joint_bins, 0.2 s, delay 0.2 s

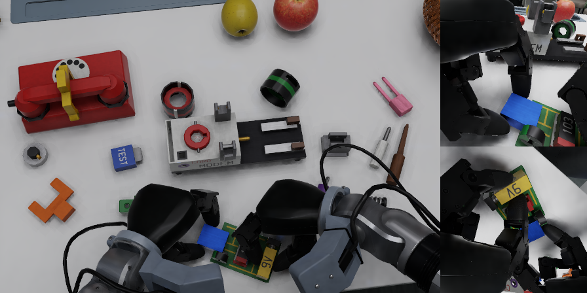R joints -17 -40 51 7 -26 -23 12, 154 -44 22, -47 22 -86, 41 91 1, 15, tips 5 73 125, 4 95 121, -41 42 60. L joints 4 33 -35 -7 43 4 5, 196 39 16, -11 -40 -91, -82 56 -14, 30, tips 5 -65 119, 1 -109 126, -40 -49 61. Camera 54 30 776, 34 -3 -94, -8 -100 0

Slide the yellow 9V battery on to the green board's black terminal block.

128 128 128 128 128 128 128 0 128 128 128 128 128 128 128 128 128 128 128 128 128 128 128 128 39 128 128 128 128 128 128 128 128 128
